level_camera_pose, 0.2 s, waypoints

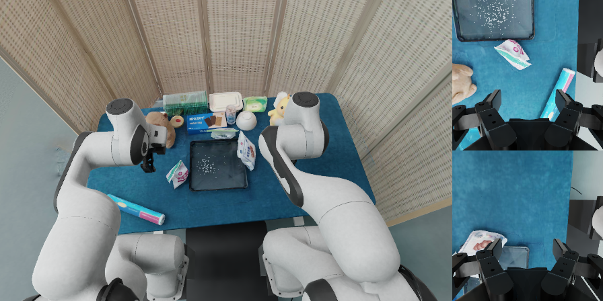R 208 846 422, 2 100 -2, 9 -2 -100, 68. L -290 837 405, 0 100 0, 2 0 -100, 72. Camera 1150, -2 88 47, 100 2 0
R552711356502600498509498400068 L428709351500600500502500400072

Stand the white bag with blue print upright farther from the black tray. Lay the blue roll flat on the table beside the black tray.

R542715364510599497530494405068 L419718346497600493492493401072
